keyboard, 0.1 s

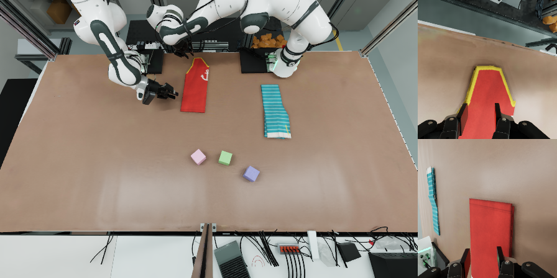R -222 846 581, 79 62 1, -62 79 -1, 40. L -144 850 904, 45 88 13, 88 -47 11, 40. Camera 937, -1 94 33, 100 2 0

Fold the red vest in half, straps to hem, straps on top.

R> d4 w9 q2 j1 L> d14 s16 q7
